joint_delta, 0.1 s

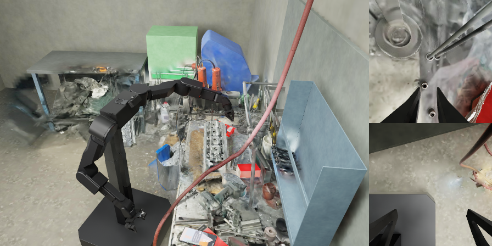R joints 23 8 -3 -79 -7 4 30, 313 -271 -328, 44 0 -90, 0 -100 0, 99. L joints 78 -55 -97 40 109 -6 -51, 682 564 50, 43 -9 -90, 23 -95 21, 23. Torso joints 12. Base. Camera 980 -1190 1214, -30 77 -56, 93 36 0

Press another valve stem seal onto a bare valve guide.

L497501500497500498503501 B500500500
